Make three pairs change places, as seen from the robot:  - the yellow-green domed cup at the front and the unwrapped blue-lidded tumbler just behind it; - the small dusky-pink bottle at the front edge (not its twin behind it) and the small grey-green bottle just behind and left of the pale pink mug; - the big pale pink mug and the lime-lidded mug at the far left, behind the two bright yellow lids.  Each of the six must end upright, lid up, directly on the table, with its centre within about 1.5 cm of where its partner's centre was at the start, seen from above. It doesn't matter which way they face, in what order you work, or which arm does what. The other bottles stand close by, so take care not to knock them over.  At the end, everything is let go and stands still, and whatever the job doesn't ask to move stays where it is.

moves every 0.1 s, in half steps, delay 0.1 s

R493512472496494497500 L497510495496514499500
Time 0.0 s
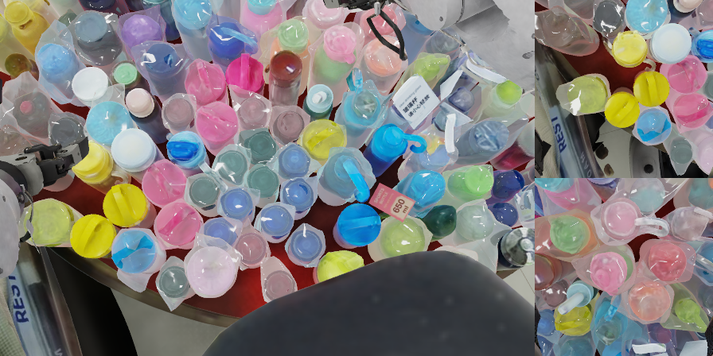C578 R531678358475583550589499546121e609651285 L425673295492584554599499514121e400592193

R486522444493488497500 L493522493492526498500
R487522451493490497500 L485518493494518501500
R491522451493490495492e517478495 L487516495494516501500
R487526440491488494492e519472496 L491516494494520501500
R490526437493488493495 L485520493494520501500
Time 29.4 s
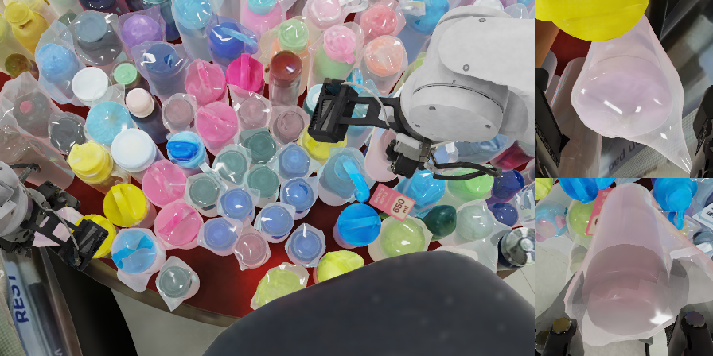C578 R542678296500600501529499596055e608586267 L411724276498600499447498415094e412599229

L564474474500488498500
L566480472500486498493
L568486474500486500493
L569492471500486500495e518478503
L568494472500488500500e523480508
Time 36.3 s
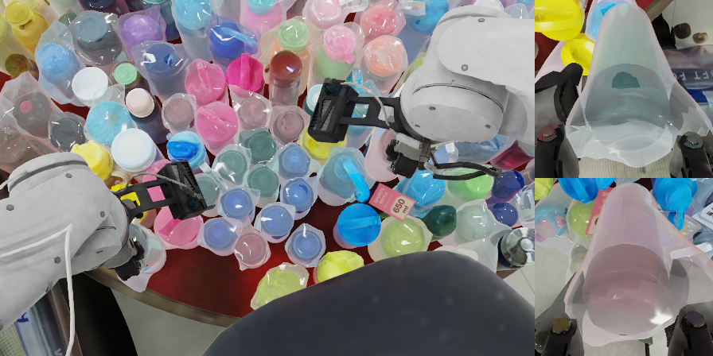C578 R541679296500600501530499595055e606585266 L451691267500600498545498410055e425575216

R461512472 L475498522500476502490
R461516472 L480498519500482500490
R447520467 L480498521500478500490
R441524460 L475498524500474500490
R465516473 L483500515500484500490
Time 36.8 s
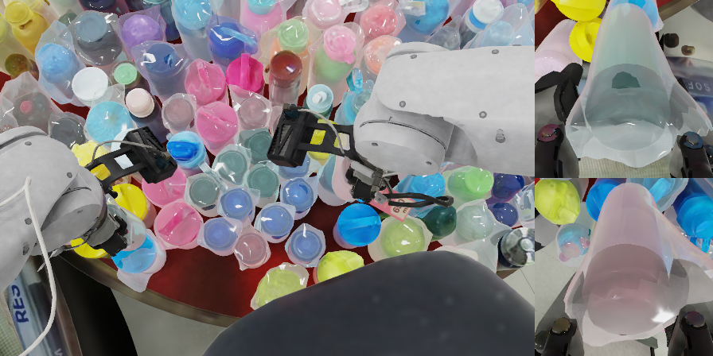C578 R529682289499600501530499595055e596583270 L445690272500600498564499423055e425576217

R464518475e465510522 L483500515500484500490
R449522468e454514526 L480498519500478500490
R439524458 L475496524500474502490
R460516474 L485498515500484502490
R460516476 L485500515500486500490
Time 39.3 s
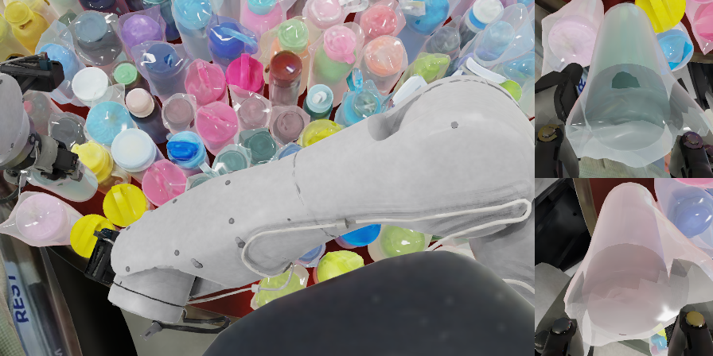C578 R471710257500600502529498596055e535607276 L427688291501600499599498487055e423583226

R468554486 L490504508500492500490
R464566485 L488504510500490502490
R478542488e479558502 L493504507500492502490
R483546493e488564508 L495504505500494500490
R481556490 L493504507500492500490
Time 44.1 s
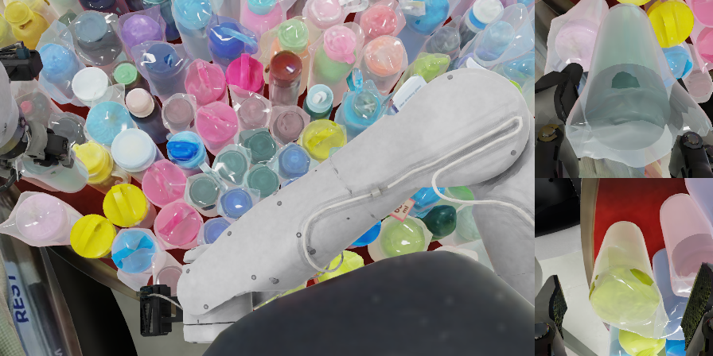C578 R486723250500600500489500599087e546628289 L423689295501600499600499501055e423585228

R553492500502476500508
R553494498502478498505e536490513
R531496500500488500500e523500508
R523496496498492500508
R525496499500488500508
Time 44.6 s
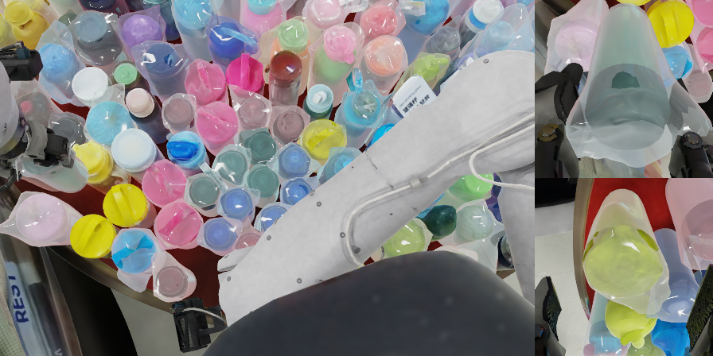C578 R497721249500600501473499596096e554625291 L423689295501600499600499501055e423585228

R527496499500488500506
R522498500500492500500
R518498499500494500500
R516498499500494500500
R514498501500492500500
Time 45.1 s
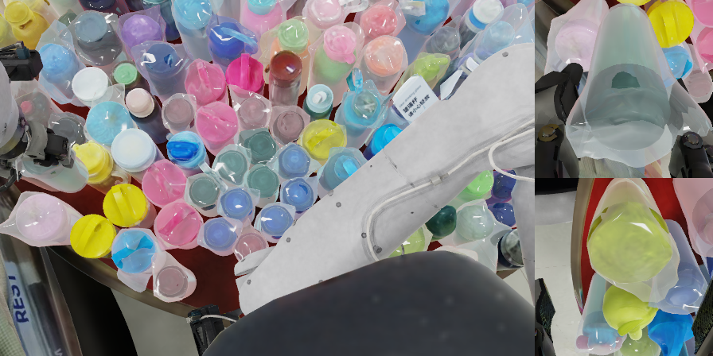C578 R502720249500600500466500594103e557623292 L423689295501600499600499501055e423585228

R514498501500492500500
R514498501
R510500500
R504500501
hold
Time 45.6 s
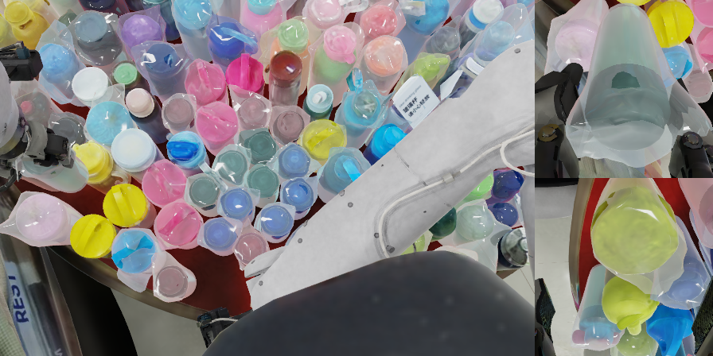C578 R505720249500600500462500593103e559622292 L423689295501600499600499501055e423585228

hold
R498520502500484500500
R495538503500470500500
R498554502500476498500
R498560500500484498500
R501554496500490498500
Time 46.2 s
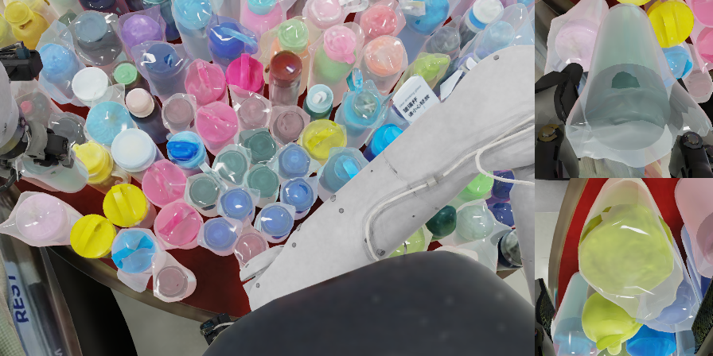C578 R503728250499600501448499586103e556624292 L423689295501600499600499501055e423585228

R503546494
R503536494
R503528496
R500522498
R500518498
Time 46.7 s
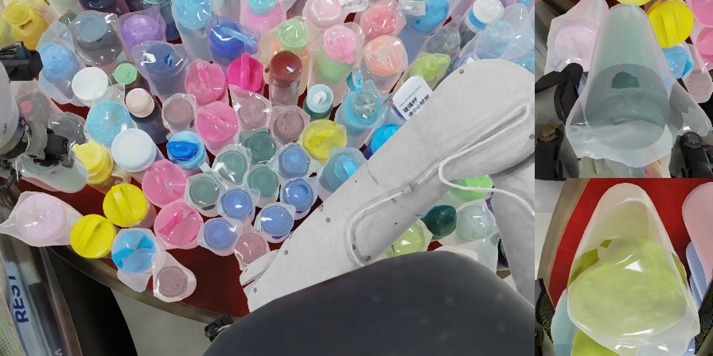C578 R504737250499600501446499584103e553629292 L423689295501600499600499501055e423585228

R501510496500500500460
R501504496500500500460e504510501
R500502498498500500460
R500502498498500500460
R500500498500500500460
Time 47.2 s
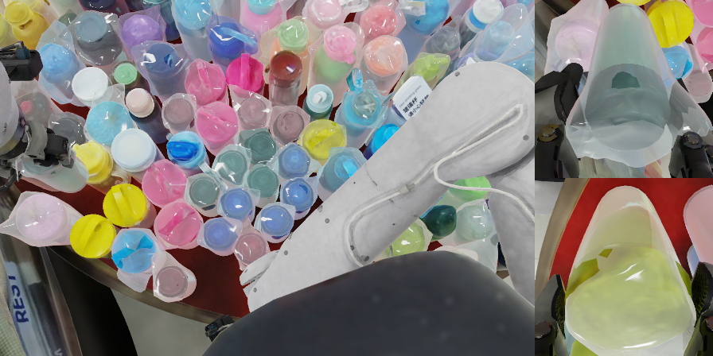C578 R504739250499600501446499584083e553631292 L423689295501600499600499501055e423585228

R501500496500500500460
R501486496
R500472498
R498452502
R497440504
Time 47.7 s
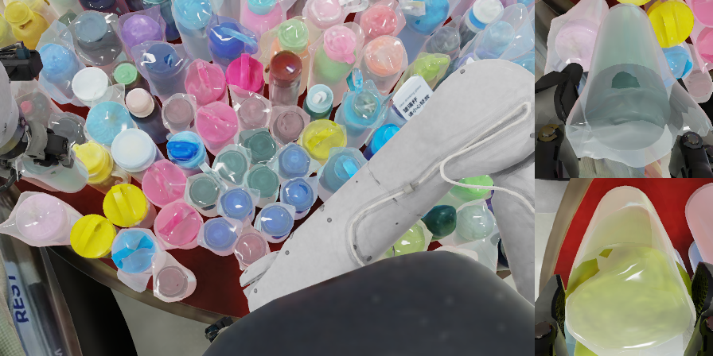C578 R504735249500600500446500584083e554630292 L423689295501600499600499501055e423585228

R497460504
R497484504
hold
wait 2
R471496492500498500490
R442496483500496500490
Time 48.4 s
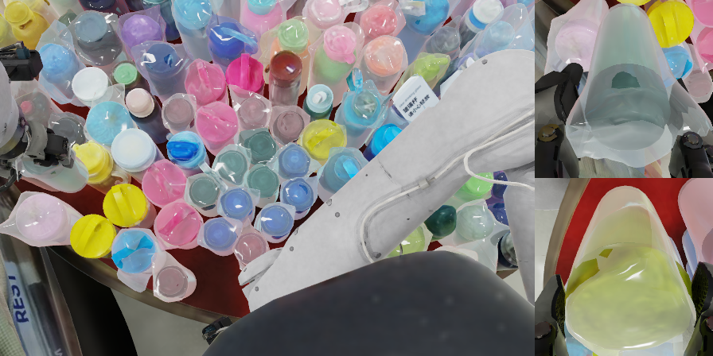C578 R503729249500600501446499584083e555626292 L423689295501600499600499501055e423585228

R450498482
R452504487500494500490
R438508492500494500490
R426508494500494500490
R434512514500494500490
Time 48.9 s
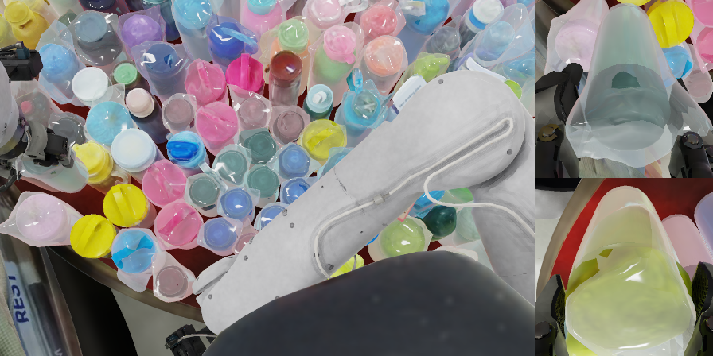C578 R489729247500600501442499582083e545629288 L423689295501600499600499501055e423585228

R445512530500494500490e481528490
R456512536e491528496
R470510521
R477514514
R482518511500498500490
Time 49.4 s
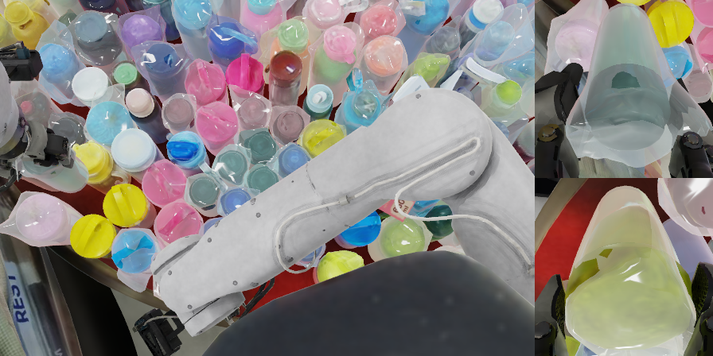C578 R478732254500600500440500580083e540634286 L423689295501600499600499501055e423585228

R486520511
R488516508e500524500
R493512505e502524500
R496512499
R497512504
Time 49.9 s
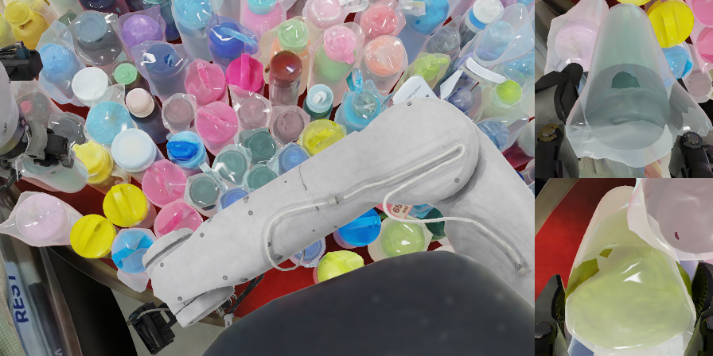C578 R475735256500600501439500579083e539638285 L423689295501600499600499501055e423585228

R497514504
R498516502
R498514500
R498508500e506516501
Re506514501
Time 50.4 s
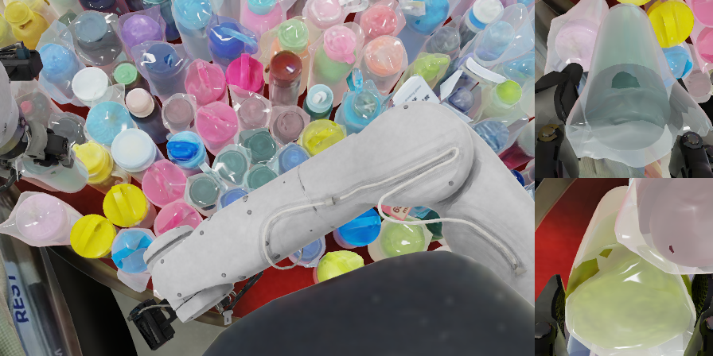C578 R475738257500600501439499580083e539640285 L423689295501600499600499501055e423585228

hold
hold
hold
hold
R500500500500498502514
R500500500500498502509
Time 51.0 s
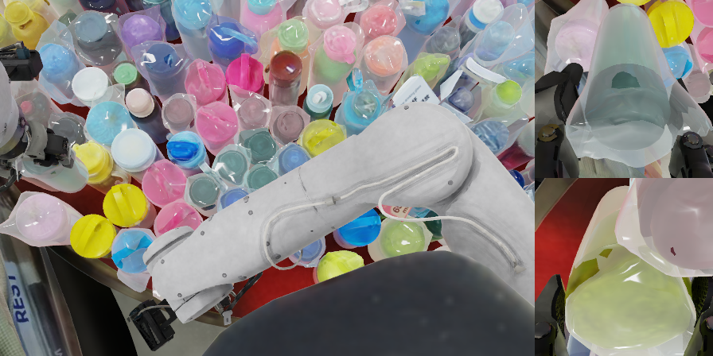C578 R475739257500600500439500579083e539641285 L423689295501600499600499501055e423585228

R502500498500500500507
hold
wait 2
R498482500
R496466499
R499444504
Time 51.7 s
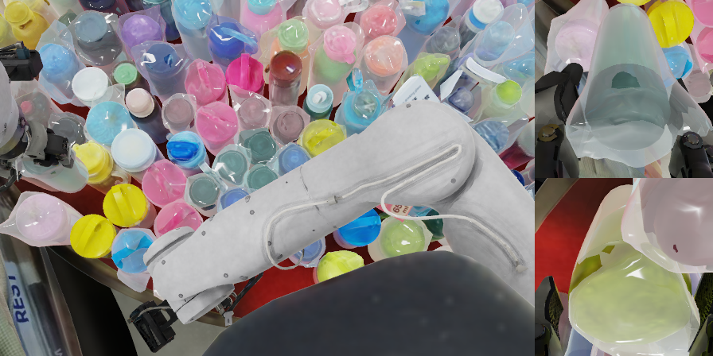C578 R475737256500600500439500579092e540640285 L423689295501600499600499501055e423585228

R505432507
R502448509500502502500
R523462519500508502500
R545464529500510502500
R554460539500512502500
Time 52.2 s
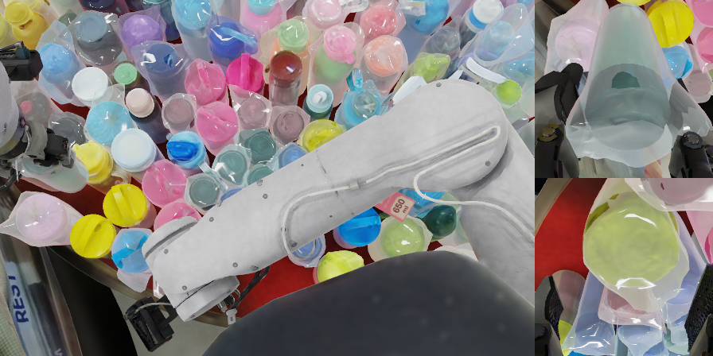C578 R478724258499600499441500581092e545633288 L423689295501600499600499501055e423585228

R535474527500508502500e542464514
R539480528500508502500e544464513 L518498491500504500490
R554480537500510502500 L534496482500510500490
R563478545500514502500 L543492478500514500490
R543484531500510502500 L529494485500510500490
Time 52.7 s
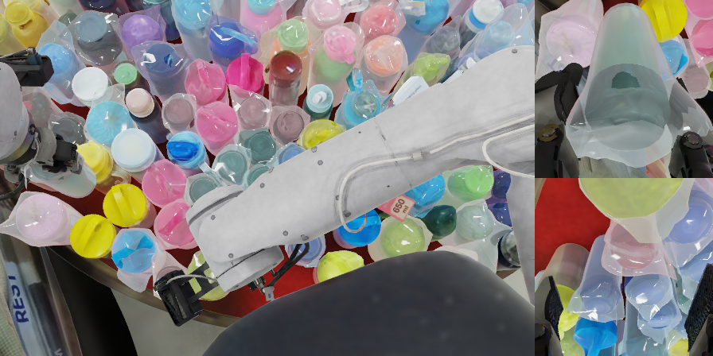C578 R490718266497600499448500585092e559626293 L427689292501600499600499497055e424584227

R542486526500510502505 L536500481500512500490
R553484533500512502505 L550504471502518500490
R563482541499514504500 L564504465500520500490
R543488529498510502500 L543500478500514500490
R545490529500510502500 L543502478500514502490
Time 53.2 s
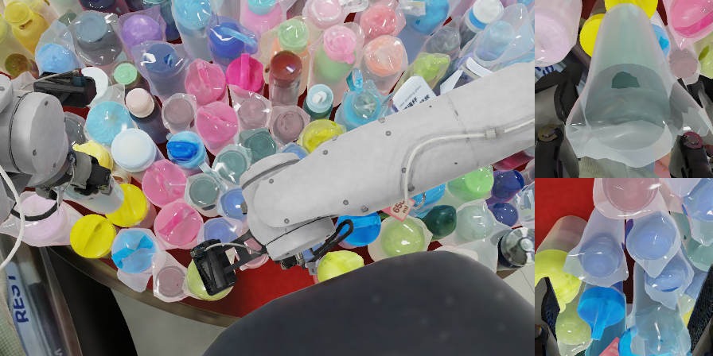C578 R502714273494600498456499590096e575623294 L438689286502600499599498485055e426580224

R554488535500512502500 L552506471502518502490
R563484541499514504500 L564508465500522500490
R543488529500510502500 L539504477500514500490
R543488529500510502500 L539504477500512500490
R554486535500510502500 L552506471500516500490
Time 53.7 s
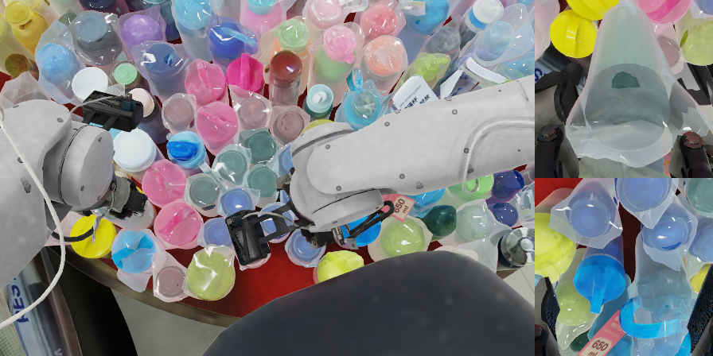C578 R513710280492600498464499593096e591621293 L450691280501600499596498473055e428578223

R563484543499514504500 L564508463500522500490
R543490529500510502500 L541506477500514502490
R543490529500510502506 L539506477500514502490
R555486533500512502506 L552506471500518500490
R565484543499516504500 L562508463500520500490
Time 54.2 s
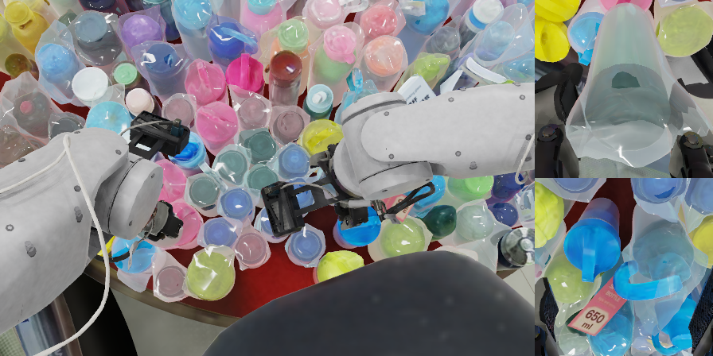C578 R526707288490599497472500596100e606621288 L462692273501600498592499460055e432576224

R543490529500510502500 L541504475500514500490
R543490529500510502500 L542506473500514500490
R552486535500512502500 L552508471500516500490
R563484543501516504500 L562508463500520500490
R543488529502510502500 L541506475500514500490
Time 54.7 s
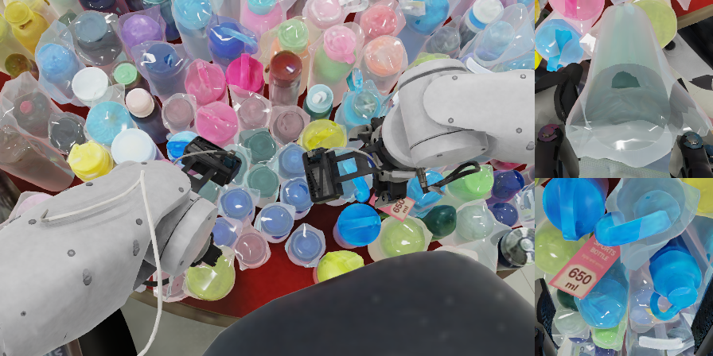C578 R538704296487599498481500598102e619622280 L474694266501600499585499448055e437575226

R543490529500512502500 L542508473500514500490
R552486535499512504500 L553512469500516500490
R563484541499516504500 L563516459498520500490
R543490529500512502500e526500470 L542512473498514500490
R541490528500510502506e523500474 L542518473498514500490
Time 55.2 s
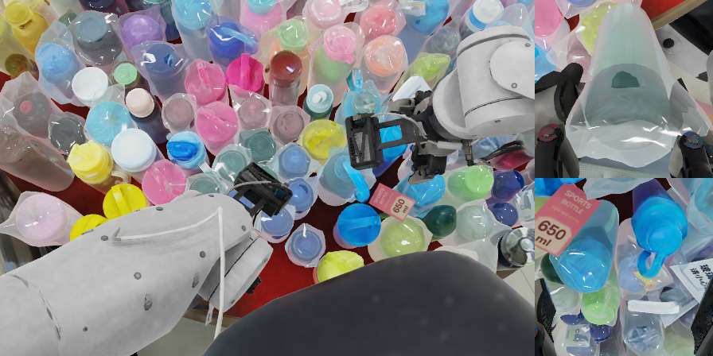C578 R551701304485599499490499600102e630625271 L486696259501600499578499437055e443575229

R553486533499510504506 L552526471500516500490
R561484540501514504500 L560530463500520500490
R556486537501514504500 L551544467498518500490
R552486535499514504500 L544556474498514502490
R549486532500512502500 L539560479500512502490
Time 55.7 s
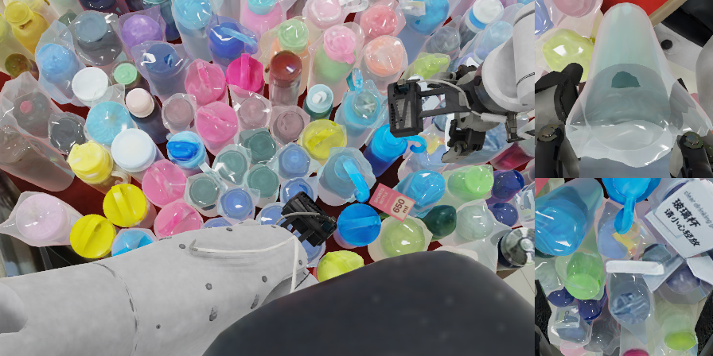C578 R563697312482598501499499600107e635627264 L498704252500600499569499427055e452579236

R543488529500510502500 L527564489500508500490
R540488526502510502500 L513570496
R539490528502510502500 L504574501e509566547
R536490525499508504500 L504574501e503572545
R531492520500508502500 L507570497
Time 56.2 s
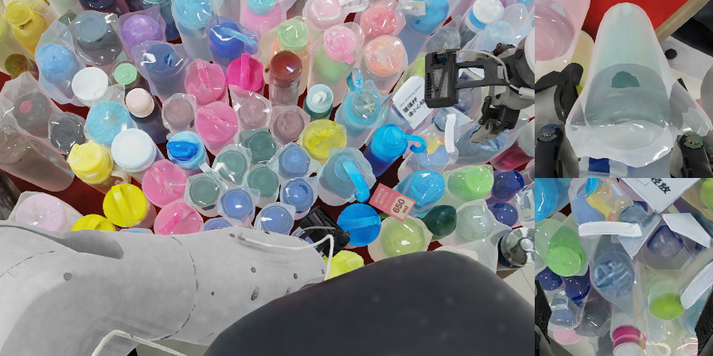C578 R574695319481598502507499600107e638630260 L503721252500600500566500425055e460592247

R525492517502506502500 L504558499
R516494511 L502536498
R515496509500504500500 L502530500e482542517
R513496509e500490498 L502530500e476546518
R513496509500504500500 L507528497
